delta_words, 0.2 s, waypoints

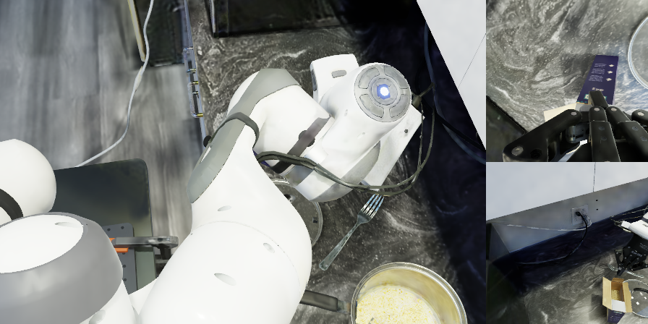R 127 789 551, -8 89 45, -56 33 -76, 0. Camera 943, 0 85 53, 100 0 0

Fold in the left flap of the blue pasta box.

R left 15 down 5 away 13 tipnear 1 ccw 1 tipright 1 close 1
